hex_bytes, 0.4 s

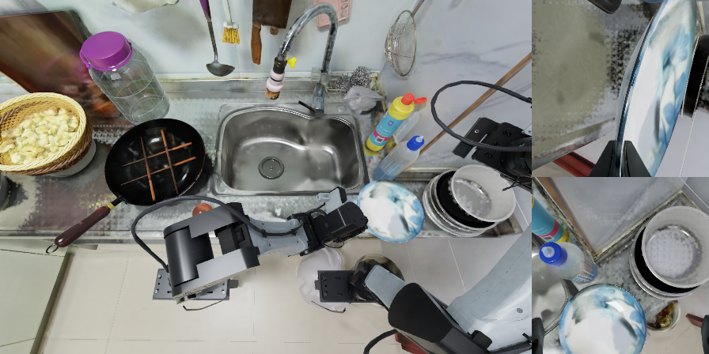R 404 375 207, 34 83 45, 79 0 -61, 98. L 258 641 161, 79 54 28, 51 -84 19, 6. Camera 709, -2 91 42, 100 2 0

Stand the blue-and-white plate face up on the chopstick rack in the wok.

8008008008008008000009347775EF7E08967A8FFF
